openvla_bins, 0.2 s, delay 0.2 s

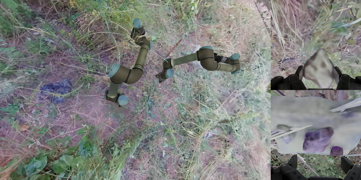R 983 -470 1259, -74 -42 53, -60 77 -23, 87. L 96 -618 1055, 26 -20 94, -50 -86 -5, 65. Camera 1243, 24 -10 -97

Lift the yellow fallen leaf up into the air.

125 123 127 128 128 127 255 127 128 128 129 127 128 140
